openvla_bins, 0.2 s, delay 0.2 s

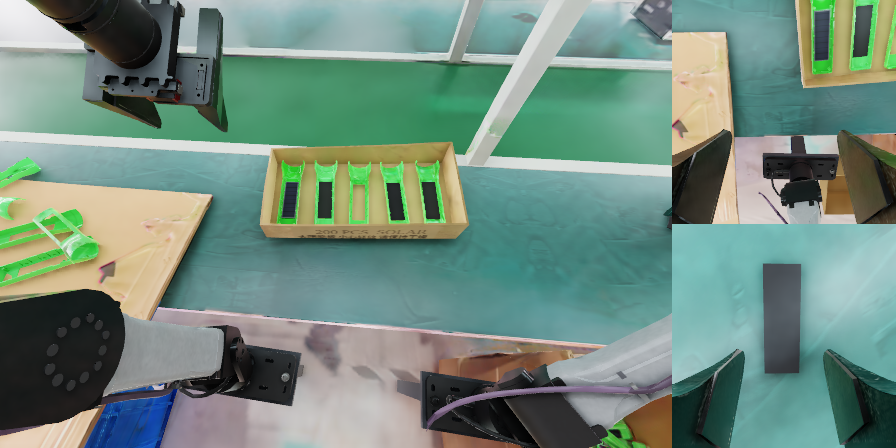R 745 -11 574, 43 -9 90, 78 53 -32, 64. L -189 -136 346, 7 3 100, 99 9 -7, 87. Camera 549, -2 -47 -88

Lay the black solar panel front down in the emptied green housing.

127 129 130 128 128 129 169 128 128 128 128 128 128 255
